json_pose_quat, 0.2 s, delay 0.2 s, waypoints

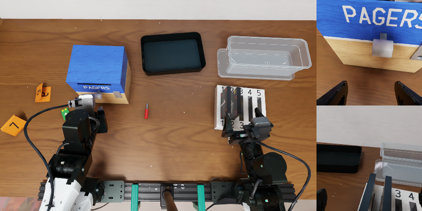R 243 -227 180, 99 10 -9, 10 -99 6, 91. L 265 253 137, 79 8 -61, 10 -100 -1, 48. Camera 62 33 786, 32 0 -95, 1 -100 0
{"right": {"position": [0.243, -0.227, 0.180], "rotation": [0.014, -0.734, -0.058, -0.676], "gripper": 0.091}, "left": {"position": [0.265, 0.253, 0.137], "rotation": [0.026, -0.897, -0.042, -0.439], "gripper": 0.048}}

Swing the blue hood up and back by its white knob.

{"right": {"position": [0.243, -0.227, 0.181], "rotation": [0.015, -0.734, -0.058, -0.677]}, "left": {"position": [0.303, 0.246, 0.141], "rotation": [-0.003, -0.891, 0.012, -0.454], "gripper": 0.049}}
